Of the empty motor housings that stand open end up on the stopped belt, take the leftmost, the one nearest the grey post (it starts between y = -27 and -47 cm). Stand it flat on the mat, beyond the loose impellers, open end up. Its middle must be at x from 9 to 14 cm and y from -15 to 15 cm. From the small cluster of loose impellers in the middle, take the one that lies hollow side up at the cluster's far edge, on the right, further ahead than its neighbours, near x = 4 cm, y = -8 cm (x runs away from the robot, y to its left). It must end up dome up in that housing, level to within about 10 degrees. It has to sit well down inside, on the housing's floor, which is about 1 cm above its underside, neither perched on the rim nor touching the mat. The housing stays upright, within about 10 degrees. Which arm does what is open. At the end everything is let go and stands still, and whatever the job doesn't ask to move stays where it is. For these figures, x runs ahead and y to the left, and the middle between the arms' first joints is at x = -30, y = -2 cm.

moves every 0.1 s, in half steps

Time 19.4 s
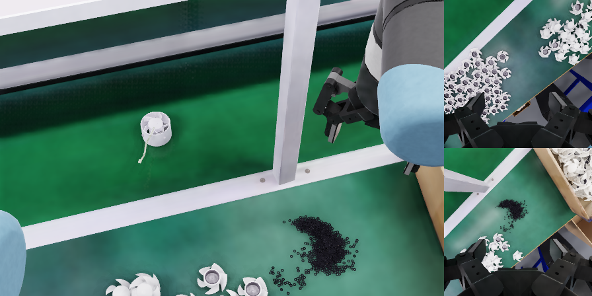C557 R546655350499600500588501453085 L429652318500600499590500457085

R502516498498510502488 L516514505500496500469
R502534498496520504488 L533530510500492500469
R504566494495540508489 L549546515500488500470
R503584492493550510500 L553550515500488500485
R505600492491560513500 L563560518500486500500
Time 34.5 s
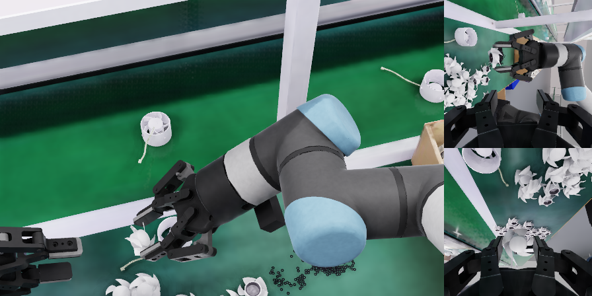C557 R477692341425564482525501403041 L460671324590536524535407509053

R510532531516500443490
R510532533516502443490
R512534531516502443490
R512534531517502445490
R512534531515500445490
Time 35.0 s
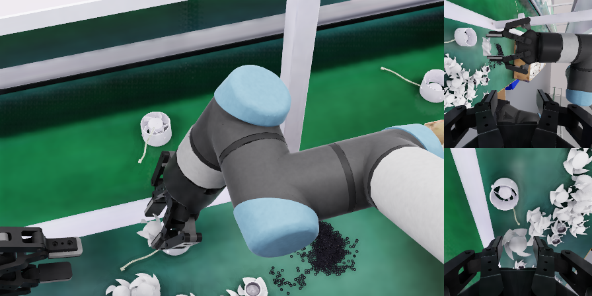C557 R480699347457590491525503403041 L460671324590536524535407509053

R510534531515500445490
R510536531515500445490
R512540529515502445490
R515548523510502463490
R517554517507500478490
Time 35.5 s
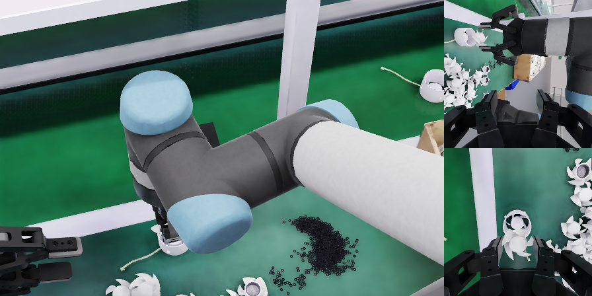C557 R483708354497600503525504403041 L460671324590536524535407509053

R512540507502500494490
R506520502
R500504498
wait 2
R504510500500500498490
R508516502502500496490
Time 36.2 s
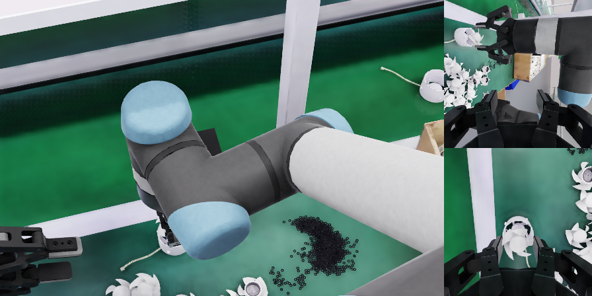C557 R484712355499600504525504403041 L460671324590536524535407509053

R506518502
R502514500
R500512498
R500512498
R500512498
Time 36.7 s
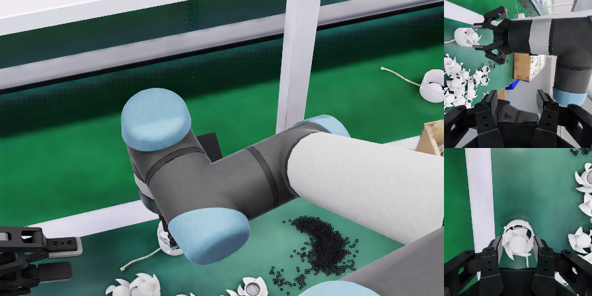C557 R485715356501600505525504403041 L460671324590536524535407509053

R500512500
R500508498
R500506498
hold
hold
